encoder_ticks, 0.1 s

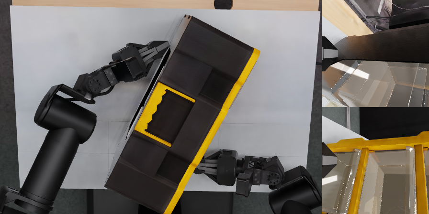R joints 14 -26 28 -60 -3 -51 58, 125 -74 74, 0 97 -23, 100 0 -1, 0. L joints -9 15 -30 -69 -3 0 -36, 427 5 77, 40 -77 -49, -89 -45 -1, 0. Camera 515 4 1173, -21 0 -98, 2 -100 0
2210,1756,2366,1365,2013,1466,2702,0,1942,2220,1706,1260,2018,2049,1642,0

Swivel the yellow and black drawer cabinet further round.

2164,1792,2388,1445,2033,1429,2721,0,1912,2193,1668,1289,2010,2047,1627,0
